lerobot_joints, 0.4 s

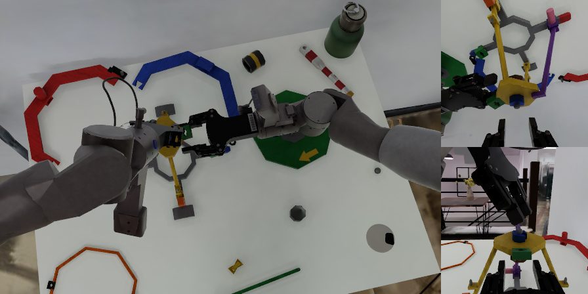R joints 67 32 -108 -63 83 -38 52, 451 37 140, 0 100 0, 100 0 0, 40. L joints -101 44 97 -113 36 -36 -58, 452 73 214, 47 -21 -86, 39 92 -1, 33. Camera 156 33 960, 31 -6 -95, -21 -98 0
{"right_j1.pos": 67.1, "right_j2.pos": 31.7, "right_j3.pos": -108.4, "right_j4.pos": -62.9, "right_j5.pos": 82.9, "right_j6.pos": -37.5, "right_j7.pos": 51.5, "right_grip.pos": 57, "left_j1.pos": -101.0, "left_j2.pos": 44.3, "left_j3.pos": 97.3, "left_j4.pos": -112.7, "left_j5.pos": 35.9, "left_j6.pos": -36.4, "left_j7.pos": -58.5, "left_grip.pos": 46}

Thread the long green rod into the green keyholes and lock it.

{"right_j1.pos": 67.1, "right_j2.pos": 32.6, "right_j3.pos": -108.2, "right_j4.pos": -63.2, "right_j5.pos": 83.2, "right_j6.pos": -37.7, "right_j7.pos": 52.2, "right_grip.pos": 58, "left_j1.pos": -101.9, "left_j2.pos": 44.4, "left_j3.pos": 96.9, "left_j4.pos": -112.6, "left_j5.pos": 34.8, "left_j6.pos": -36.8, "left_j7.pos": -59.0, "left_grip.pos": 48}
